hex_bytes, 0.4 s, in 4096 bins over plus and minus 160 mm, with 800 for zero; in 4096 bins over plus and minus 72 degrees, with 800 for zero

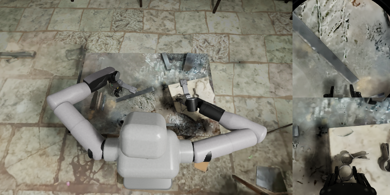R 241 1058 437, -5 87 50, 99 -1 13, 37. L -218 1060 481, -1 100 1, -39 0 -92, 43. Camera 1134, -1 92 38, 100 1 0

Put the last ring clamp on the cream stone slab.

67EA0B8DB84B7CB810AFEB3A6177D68007FC4A841C
